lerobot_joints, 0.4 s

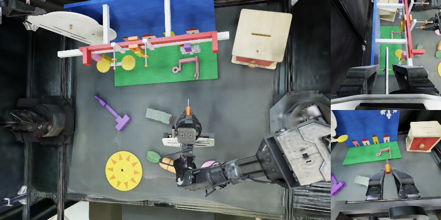R joints 24 17 20 -54 88 138, 26 -108 128, 87 4 -49, 1 -100 -8, 15. L joints 62 -2 -28 149 -101 -131, 274 205 409, 0 -56 -83, -100 -4 3, 24. Camera 1 -209 875, 5 23 -97, 1 -97 -23
{"right_j1.pos": 24.5, "right_j2.pos": 16.5, "right_j3.pos": 20.1, "right_j4.pos": -54.1, "right_j5.pos": 88.1, "right_j6.pos": 137.6, "right_grip.pos": 23, "left_j1.pos": 62.4, "left_j2.pos": -1.6, "left_j3.pos": -28.1, "left_j4.pos": 149.4, "left_j5.pos": -100.9, "left_j6.pos": -131.3, "left_grip.pos": 38}

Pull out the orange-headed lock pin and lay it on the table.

{"right_j1.pos": 26.4, "right_j2.pos": 21.4, "right_j3.pos": 23.2, "right_j4.pos": -49.3, "right_j5.pos": 85.5, "right_j6.pos": 137.4, "right_grip.pos": 0, "left_j1.pos": 62.4, "left_j2.pos": -1.6, "left_j3.pos": -28.1, "left_j4.pos": 149.4, "left_j5.pos": -100.9, "left_j6.pos": -131.3, "left_grip.pos": 38}
